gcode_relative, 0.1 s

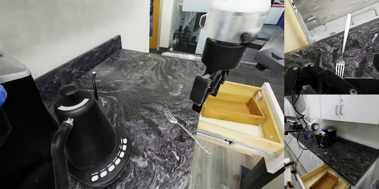R 485 211 136, -1 1 -100, 25 97 1, 88. Camera 480 534 391, 41 -66 -63, -85 -53 -1

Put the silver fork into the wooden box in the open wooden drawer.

G91 G1 X0.8 Y0.2 Z-1.3 A0.1 B-0.1 C0.1 S87.6
